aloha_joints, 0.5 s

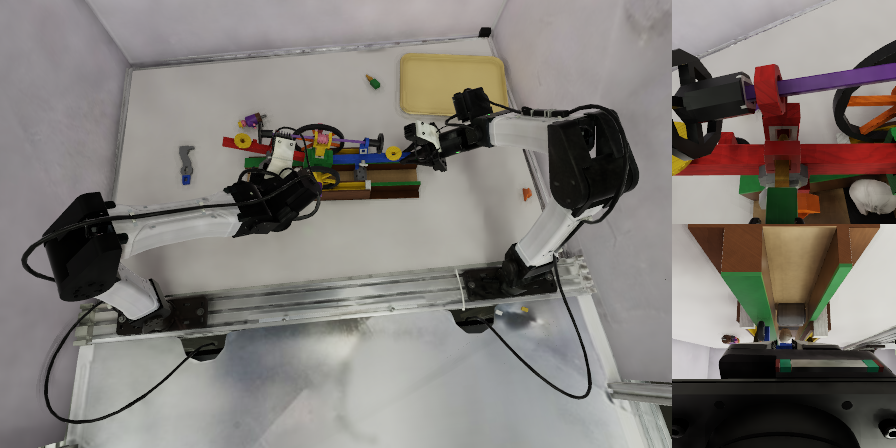R joints 12 102 53 -17 -55 -62, 313 -195 89, 6 85 -53, -100 7 0, 14. L joints -66 97 62 -21 -57 -29, 284 113 163, 89 7 -45, -11 -93 -36, 13. Camera -145 5 885, 36 -2 -93, -9 -100 -2
[-1.154, 1.700, 1.074, -0.366, -0.992, -0.500, 0.14, 0.204, 1.773, 0.918, -0.296, -0.959, -1.077, 0.15]

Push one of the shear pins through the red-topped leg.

[-1.137, 1.708, 1.079, -0.341, -0.978, -0.477, 0.00, 0.204, 1.773, 0.918, -0.296, -0.959, -1.076, 0.00]
